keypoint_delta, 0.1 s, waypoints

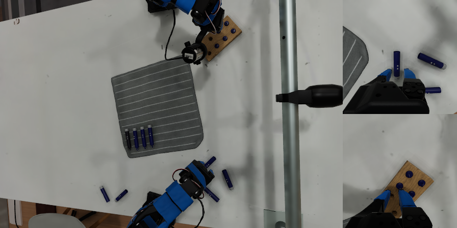R -98 620 185, -1 100 1, 97 1 -23, 14. L -123 632 -196, 0 100 0, 74 0 -67, 23. Camera 665, -34 94 -7, 94 34 0

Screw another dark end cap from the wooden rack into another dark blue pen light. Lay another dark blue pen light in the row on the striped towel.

R502499499497501499505500496 L500499500504501499497501504
